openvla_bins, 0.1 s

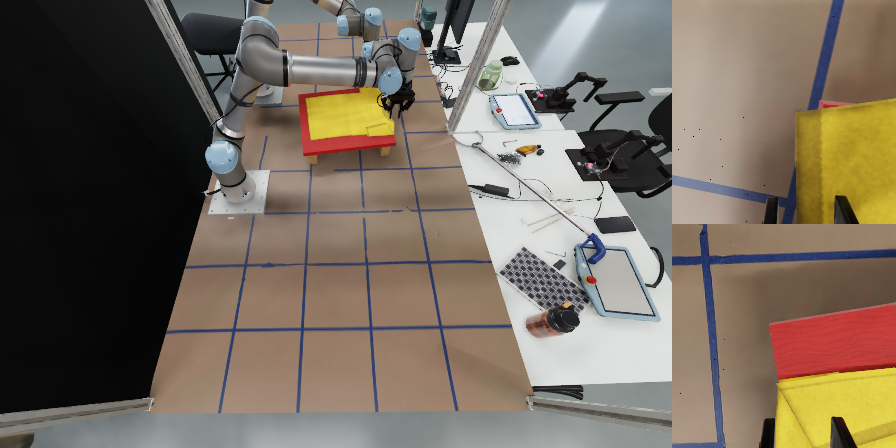R 253 -470 1153, 3 50 87, -100 -2 5, 33. L 165 -748 1421, 3 49 87, 22 84 -49, 33. Camera 985, -3 -50 -87

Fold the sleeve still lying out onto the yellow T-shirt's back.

128 128 128 128 128 128 96 128 128 128 128 128 128 0
